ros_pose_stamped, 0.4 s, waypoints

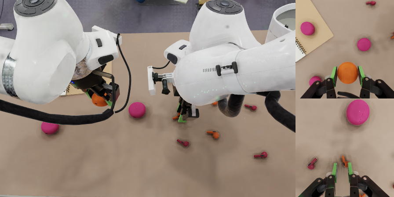R 457 5 24, -3 21 -98, 99 12 -1, 28. L 448 213 105, 20 -7 -98, -38 -92 -1, 49. Camera -12 18 694, 61 10 -78, 7 -99 -8
right_pose: {position: {x: 0.4566, y: 0.0054, z: 0.0242}, orientation: {x: -0.658, y: -0.745, z: -0.068, w: 0.082}}
right_gripper: {position: 0.0275}
left_pose: {position: {x: 0.4480, y: 0.2129, z: 0.1048}, orientation: {x: 0.975, y: -0.196, z: 0.108, w: 0.016}}
left_gripper: {position: 0.0492}

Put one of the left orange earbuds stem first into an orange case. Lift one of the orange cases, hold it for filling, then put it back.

right_pose: {position: {x: 0.4603, y: 0.0072, z: 0.0275}, orientation: {x: -0.656, y: -0.744, z: -0.082, w: 0.098}}
right_gripper: {position: 0.0281}
left_gripper: {position: 0.0090}
